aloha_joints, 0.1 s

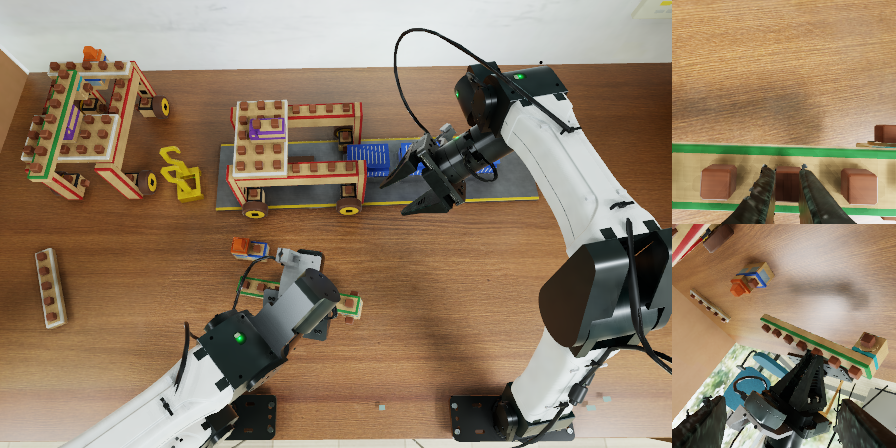R joints 10 114 104 -86 -49 38, 332 -56 205, -21 72 -65, -57 -64 -52, 53. L joints -49 59 35 -37 -12 -36, 190 86 104, 47 -21 -86, -19 -97 14, 13. Camera 60 36 785, 36 1 -93, 0 -100 -1
[-0.857, 1.037, 0.606, -0.641, -0.209, -0.635, 0.13, 0.178, 1.998, 1.810, -1.495, -0.857, 0.664, 0.57]

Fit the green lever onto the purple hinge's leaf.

[-0.705, 1.132, 0.813, -0.718, -0.187, -0.500, 0.00, 0.178, 1.998, 1.810, -1.495, -0.857, 0.664, 0.57]
